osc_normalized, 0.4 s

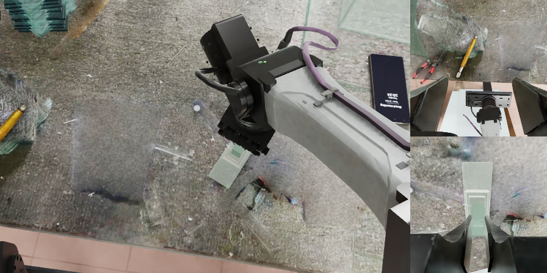R 269 -76 50, 30 -15 -94, -42 -91 1, 16. L 272 278 296, 43 1 -90, 1 -100 -1, 87. Camera 1 2 699, 38 -2 -93, 13 -99 8

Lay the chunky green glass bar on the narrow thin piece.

[0.004, -0.001, -0.004, 0.003, 0.011, 0.007, 0.30, 0.000, 0.000, 0.000, 0.000, 0.000, 0.000, -1.00]
